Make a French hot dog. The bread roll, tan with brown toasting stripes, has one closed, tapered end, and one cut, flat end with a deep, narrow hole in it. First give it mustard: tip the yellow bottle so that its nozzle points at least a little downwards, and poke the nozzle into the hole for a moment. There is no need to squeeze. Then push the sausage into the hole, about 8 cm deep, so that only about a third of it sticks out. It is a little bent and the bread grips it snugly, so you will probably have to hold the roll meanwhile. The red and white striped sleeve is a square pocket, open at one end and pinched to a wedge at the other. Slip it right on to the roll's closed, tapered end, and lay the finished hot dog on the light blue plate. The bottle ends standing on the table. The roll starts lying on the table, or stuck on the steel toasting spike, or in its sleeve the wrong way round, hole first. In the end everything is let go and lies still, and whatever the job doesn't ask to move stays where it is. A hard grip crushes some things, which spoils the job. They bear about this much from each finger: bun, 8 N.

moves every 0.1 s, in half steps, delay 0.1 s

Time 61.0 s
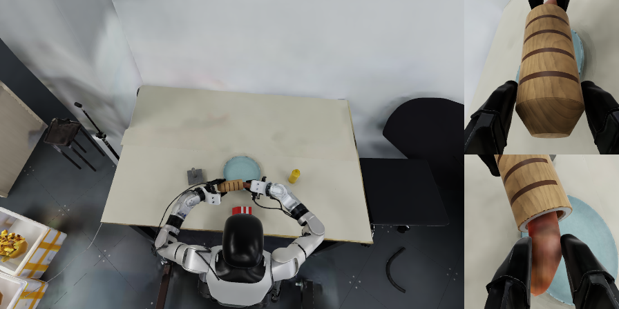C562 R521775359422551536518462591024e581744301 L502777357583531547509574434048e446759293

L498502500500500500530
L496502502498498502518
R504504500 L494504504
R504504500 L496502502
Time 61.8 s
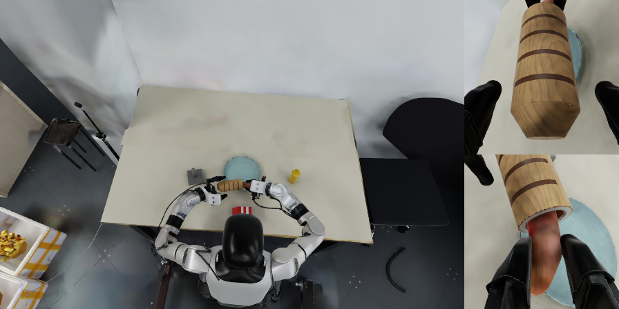C562 R521775359422551536518462591024e581744301 L502777357582533547508574433077e445759292

L461470469
L483458461491504493500
L492456450477504494500
L514464449463506495500
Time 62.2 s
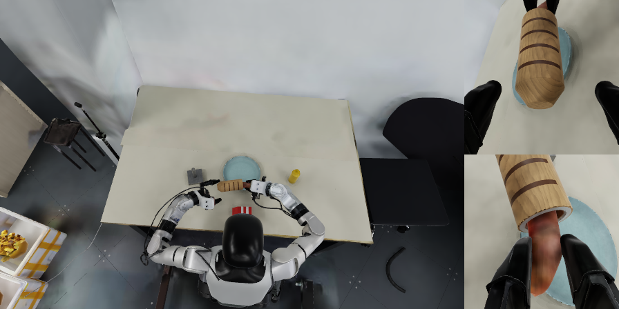C562 R521775359422551536518462591024e581744301 L496773350582535544507571430077e440755287

L537470457457506493500
L547486462453506494500
L547502458450506496500
L547516458450506496500
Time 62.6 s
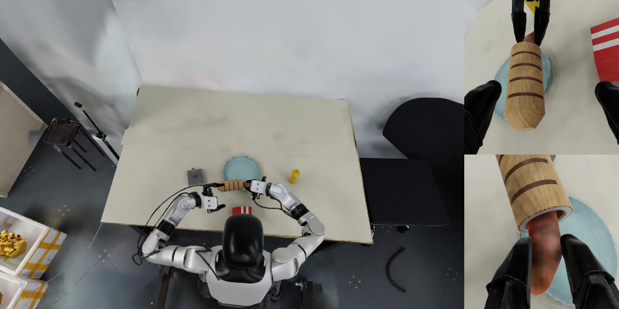C562 R522775359422551537518462591024e581744301 L502768342585541532506553415077e438750287

L547526458450506496500
L543534462452506498500
L537536467458506499500
L530534472464506501500
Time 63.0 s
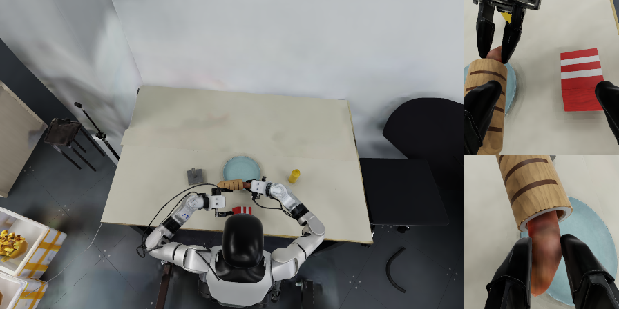C562 R522775359422551537518462591024e581744301 L510771335588545517503528404077e440751292

L517524481476502500500
L511520487482502499505
L511518489484502499505
L513518489484502499500
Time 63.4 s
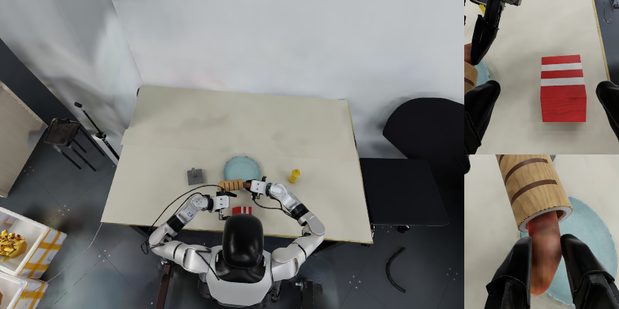C562 R521775359422551537518462591024e581744301 L514775332588547508501514401080e442753294

L511516489486500499500
L511514491486500499500
L511512493488502499500
L511512493488502501500
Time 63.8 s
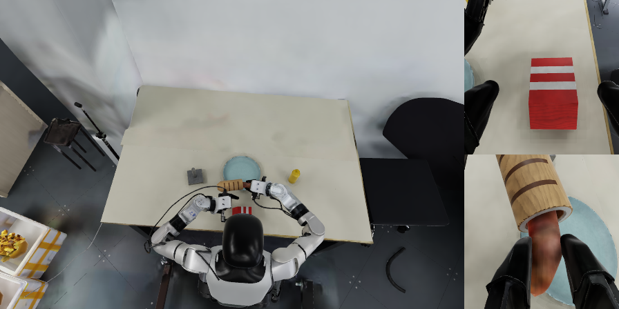C562 R521775359422551537518462591024e581744301 L516777330588547503500507400081e444755295

L509512493490500501500
L506508494492500501500
L502504498
hold
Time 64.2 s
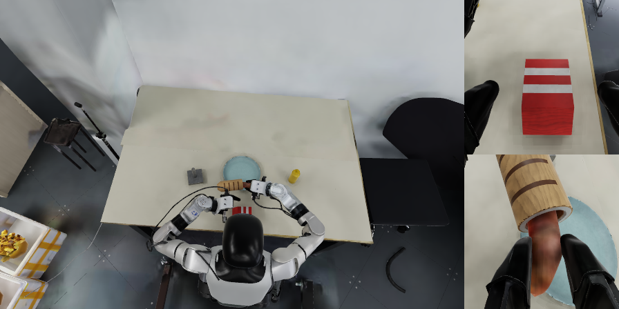C562 R521775359422551537518462591024e581744301 L518779329588547500499502400081e445755296

hold
hold
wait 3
L512524499
L524546498
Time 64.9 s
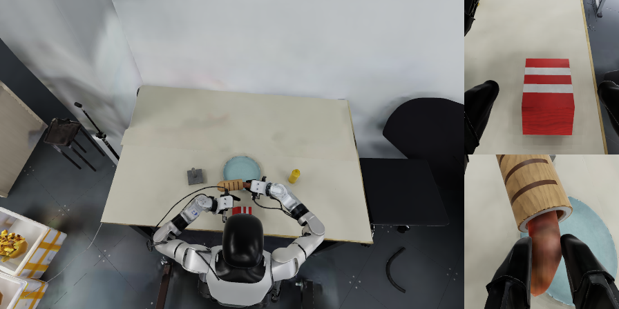C562 R521775359422551537518462591024e581744301 L518779329588547500500500400081e445756296

L528562500502500502494
L526566500502500504494
L520554498502500504488
L516544499502500502490
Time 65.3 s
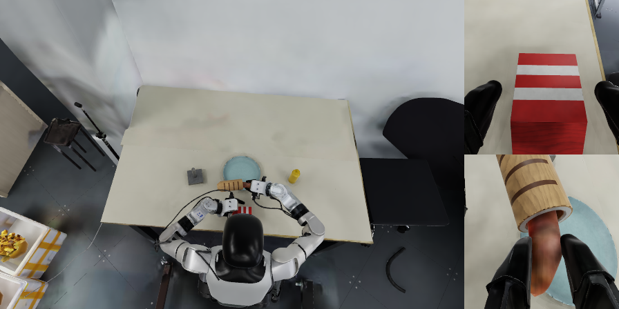C562 R521775359422551537518462591024e581744301 L523788328589546499499500400074e450761296

L512532499502500502494
L510528499
L504518498500500502488
L502508498500500500494
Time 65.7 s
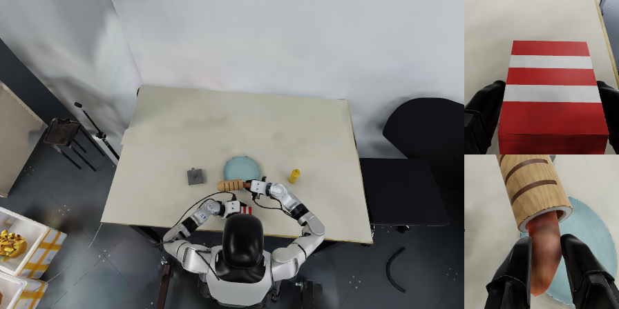C562 R521775359422551537518462591024e581744301 L525794328588547500500500400064e452763296

L502502498500500500488
L502502496502502500488
L502502498502502500488
L502502498502502500488
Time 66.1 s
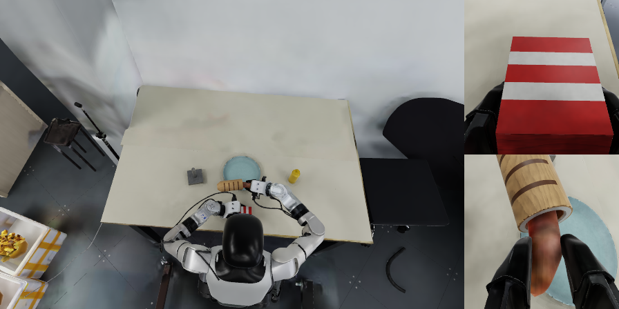C562 R521775359422551537518462591024e581744301 L525794328588547500500500400053e453764296

L500500498500500500494
L500500498500500502494
L494472498500500502494
L486442501502500500504
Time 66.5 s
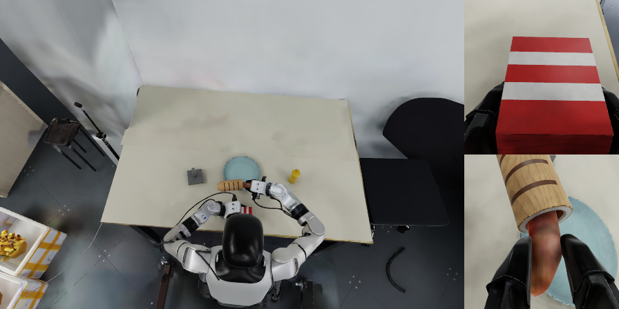C562 R521775359422551537518462591024e581744301 L525794328588548500499500400053e452763296

L462438505504498498500
L443452511506496496500
L427466514508494497500
L455472512508496495500
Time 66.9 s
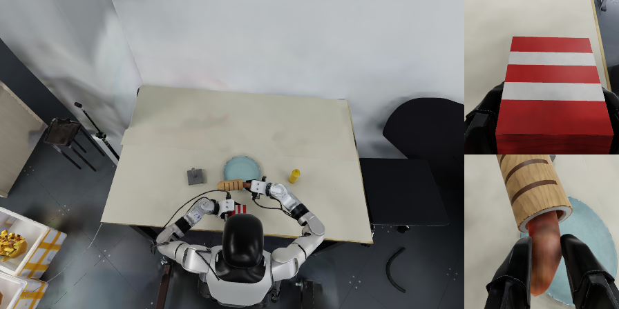C562 R521775359422551537518462591024e581744301 L519788329587549502501502400053e447759294

L453472512510496495500
L441476513510496495500
L423478516510494497500
L445478518508496495500
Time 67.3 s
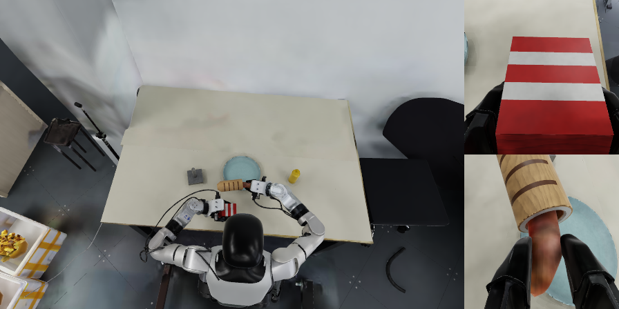C562 R521775359422551537518462591024e581744301 L506785330587549506504506400053e441755289

L443476521510496495500
L433476521510494497500
L418478523510492499500
L443478519510494497500
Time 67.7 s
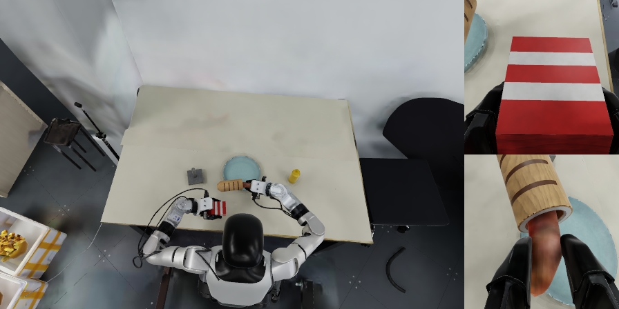C562 R521775359422551537518462591024e581744301 L497783332587548509506509401053e438752285

L446480532510494497500
L441480545510494497500
L428480554510490499500
L447484562510490499500
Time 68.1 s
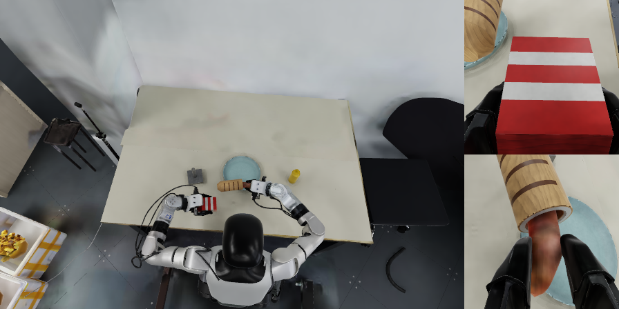C562 R521775359422551537518462591024e581744301 L486781337587547514508514401053e438751286

L467488565508492499500
L481494560506494500500
L482502546
L483502533502496502500
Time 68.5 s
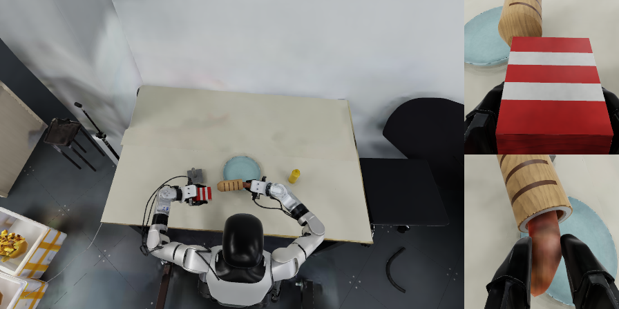C562 R521775359422551537518462591024e581744301 L481778348587545519511519402053e441752293

L494500523
L505500516
L511496513
L511496513e499488508
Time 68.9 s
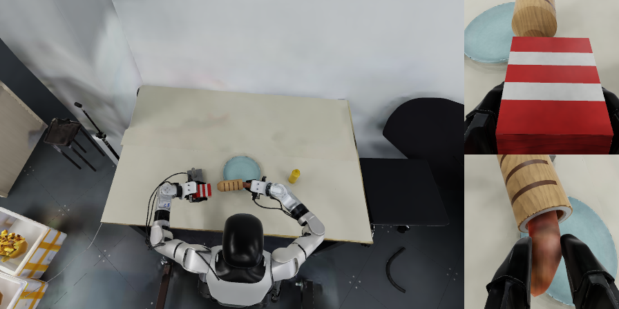C562 R521775359422551537518462591024e581744301 L481779351587546519512519403053e443752296

L511494513e496486506
L513492513
L511492511
L505492510
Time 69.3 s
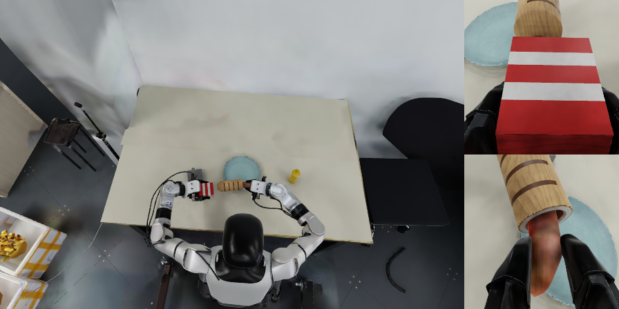C562 R521775359422551537518462591024e581744301 L484780353586547519512519402053e443751298

L501490508
L500490506
L498490506
L498490506
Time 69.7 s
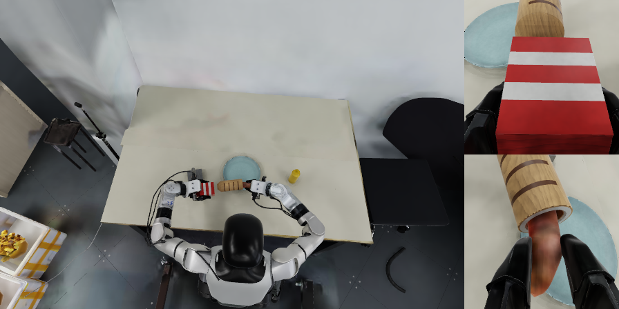C562 R521775359422551537518462591024e581744301 L484780353586546519512519402053e444751298

L496492506
L496492506
L496494504
L498496502
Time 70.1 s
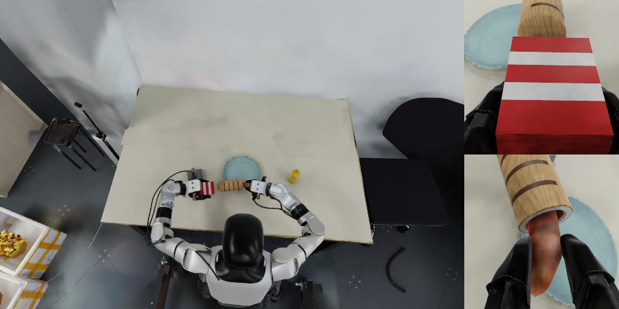C562 R521775359422551537518462591024e581744301 L484779353587546520512519403053e444751298

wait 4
L508500503
L517502509500500496500
L525504510
L529508506
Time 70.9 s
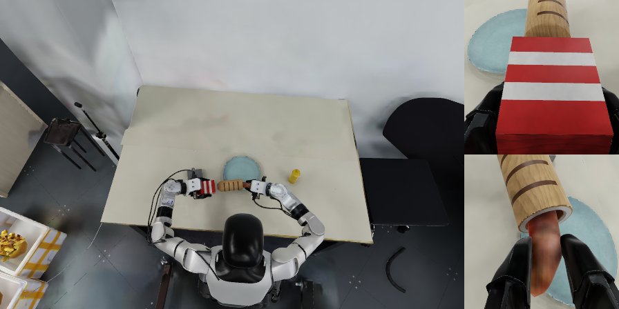C562 R521775359422551536518462591024e581744301 L486778355587544521513520403053e444751299

L530508504
L534506501
L536506501
L536506501
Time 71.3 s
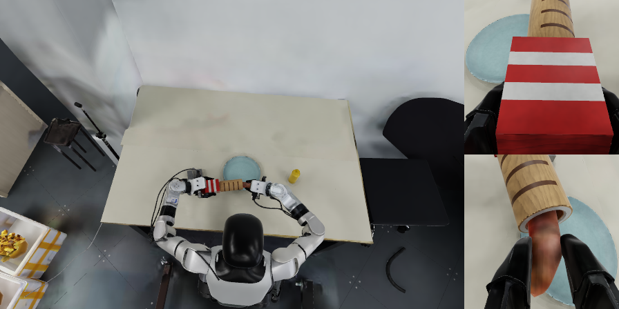C562 R521775359422551537518462591024e581744301 L491778356587544521514519403053e446752300

L538504501
L538500501
L536500501
L530502500
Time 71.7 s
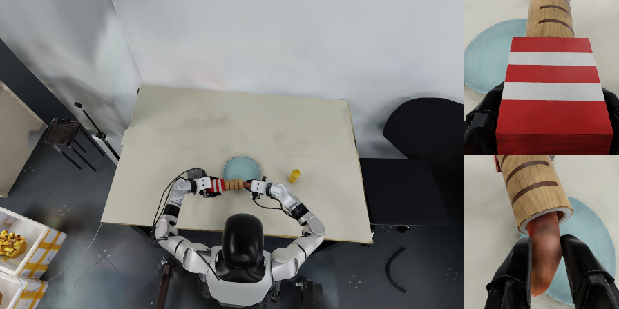C562 R522775359422551537518462591024e581744301 L496779356587544521514519403053e447753301

L526502500
L518502501
L518502501
L518502501
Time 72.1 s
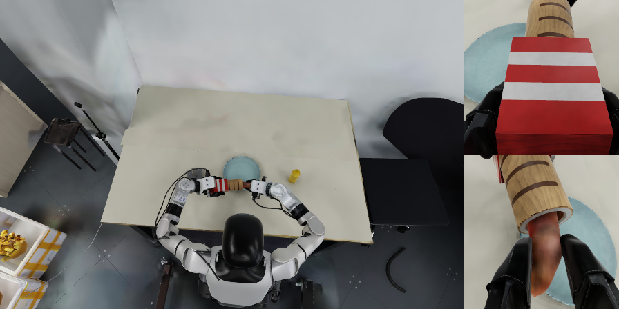C562 R522775359422551537518462591024e581744301 L499778357587544521514519403053e448753302

L522502500
L520502500
L516500501
L510502499
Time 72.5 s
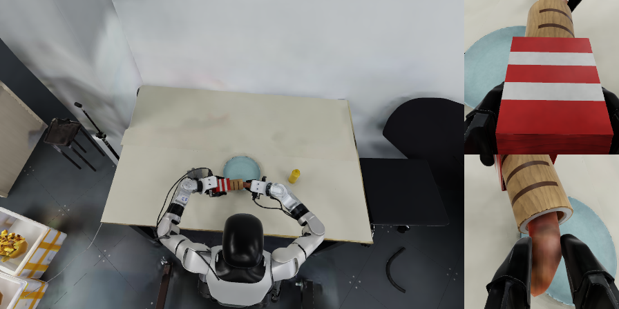C562 R522775359422551537518462591024e581744301 L502779357587544521514519403053e448754303

L508500499
L506500500
L506500500
L506500500
L504500500
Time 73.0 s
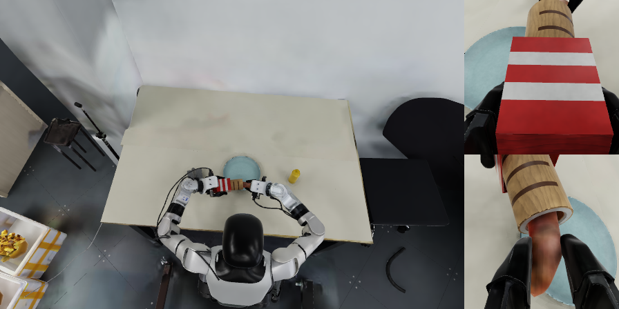C562 R522775359422551537518462591024e581744301 L502779357587544521514519403053e449754303

hold
hold
hold
R500500500500500500533
R500500500500502500533
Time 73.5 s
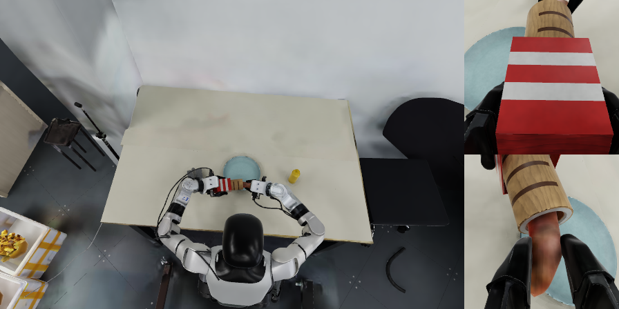C562 R521775359422551537518462591027e581744301 L503779357587544521513519403053e449754303

R500500500500502500526
R500500500500500500508
hold
hold
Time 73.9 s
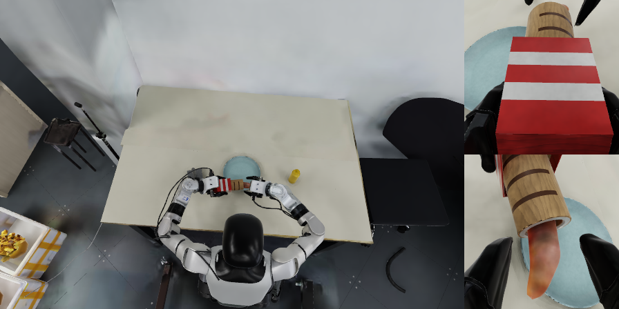C562 R521775359422550537518462591055e581744301 L503779357587545521513519403053e449754303

hold
hold
R523484488
R542466477
R534462475
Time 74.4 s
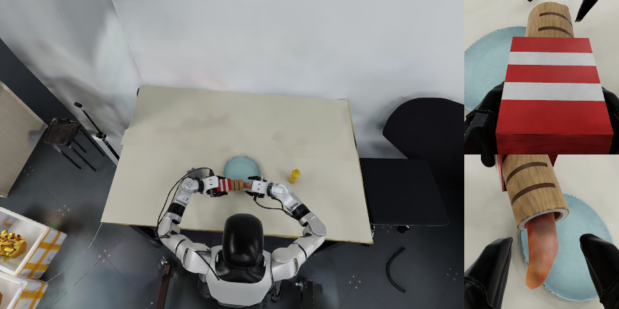C562 R525774358423551537518462591056e583743299 L503779357587545520513519403053e449754303

R529468466493498507500 L511504515496490498500
R541476457483500509500 L523508532492478497500
R547478458481500510500 L523512536490474497500
R543484454477498514509 L523516538488470499500
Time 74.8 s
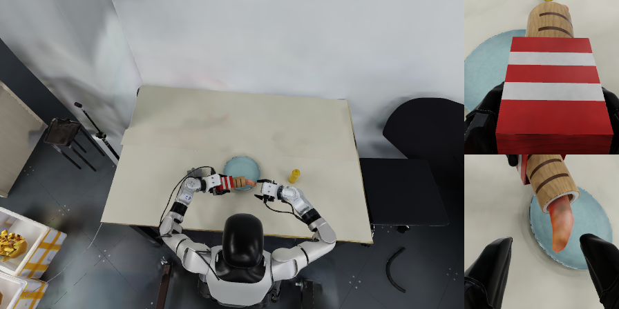C562 R533770352422552535520469593056e588738293 L506779360586543526520517404053e451755304

R548494450471500516509 L526516544486468499500
R543496460475502514505 L523512536488474499500
R543496462475504514507 L521514538486472499500
R549498458471504512506 L521518540486470499500
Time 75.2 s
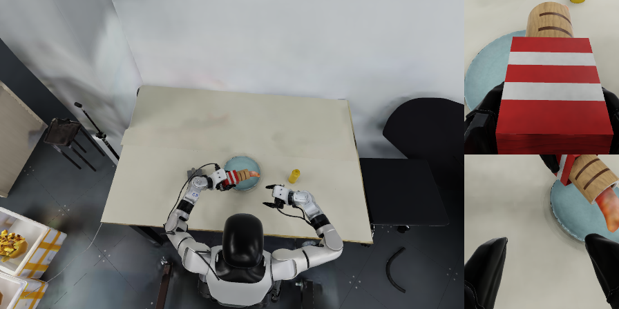C562 R541769345419552527522484596064e591735287 L510780366583544536535511407053e455756307

R547500462473504510500 L521516534488474499500
R525496482487502507500 L517522533488476499500
R510496495496502504500 L515526531490476501500
R506498500 L515526531490478501500
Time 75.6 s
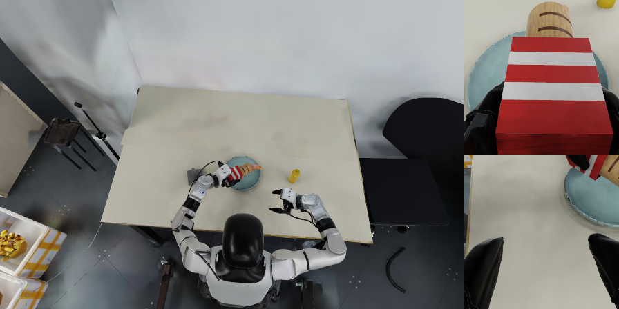C562 R547769339416550521523499597069e593733283 L514783373576545546550504413053e460757310

R506500500 L508518519494486500500
R506500502 L503520510498492502500
R506500502 L500520504
R504500502 L502520502
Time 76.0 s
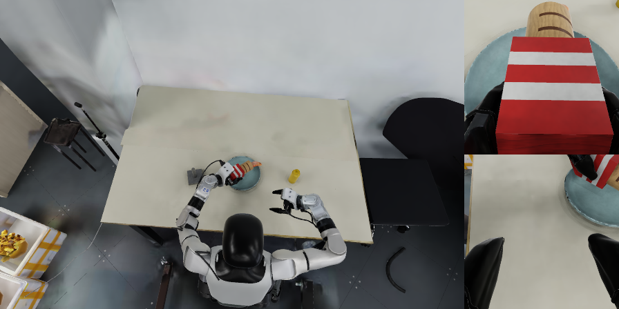C562 R547769338416549521524499597069e593733283 L516787377572547551558499419053e465758311

L500522502
L502522500
L502522498
L502520496
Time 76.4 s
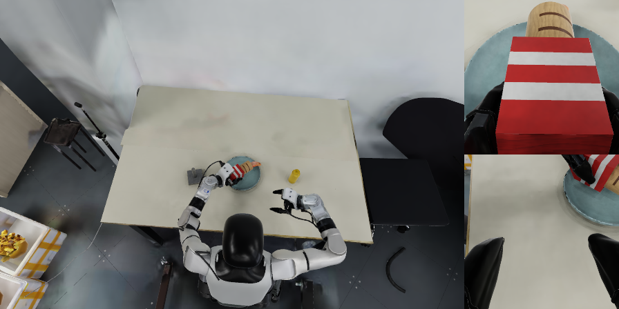C562 R548769339416549522524499597069e593733283 L516790377571547552559500420053e466759311

L504516496
L504510496
L504506496
L504504496
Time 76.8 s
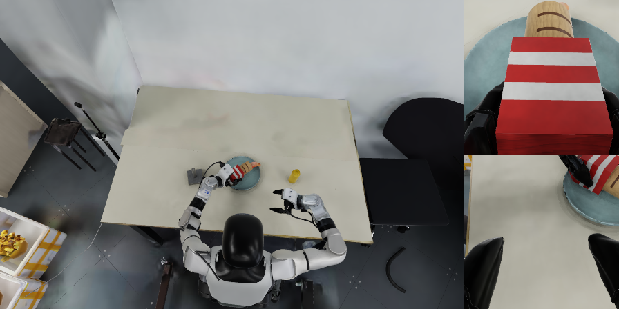C562 R548769339416549522524499597069e593733283 L516791377571547553559500420053e466759311

L504506496
L504506496
L502504498
L502502498
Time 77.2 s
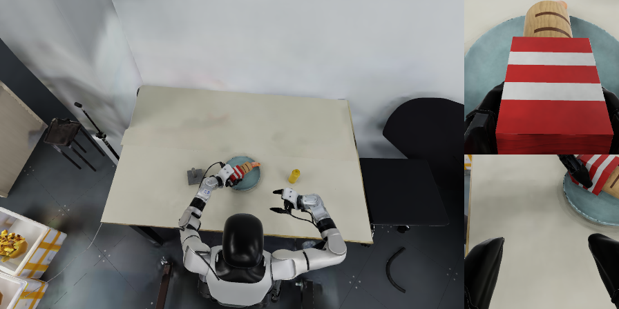C562 R548769339416549522524499597069e593733283 L516792377571547552559501419053e466759311

hold
hold
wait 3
L500500500498500500524
L500500500498500500524
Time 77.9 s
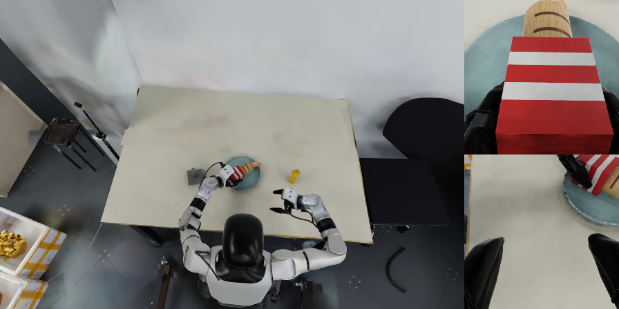C562 R548769339416549522524499597069e593733283 L516792377571547552558501419057e466759311

L498500500498500500515
hold
hold
hold
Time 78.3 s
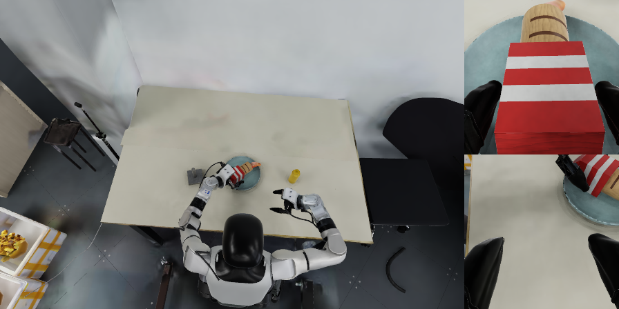C562 R548769339416549522524499597069e593733283 L516792377571548551558500419075e466759311

hold
L487480493
L477458486
L472438478502500498506
L474434474502500496506
L467432468
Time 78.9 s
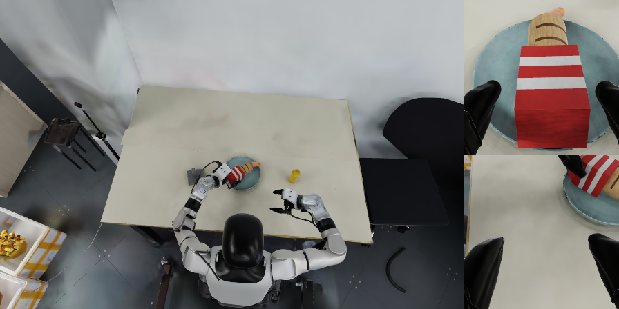C562 R548769339416549522524499597069e593733283 L511785375571548552558501419079e460758309

L461428465
L453424462
L451424460
L470448472
